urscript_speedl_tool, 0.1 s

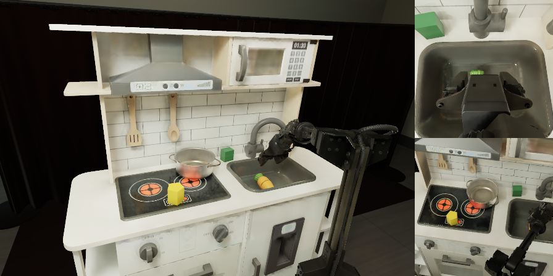R 210 368 711, -19 83 53, 94 0 34, 50. Camera 403, 2 39 92, 100 -4 0

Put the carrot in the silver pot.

speedl(in_tool([-0.022, -0.015, 0.014, 0.05, -0.13, -0.01]), a=5)
rq_move(0)
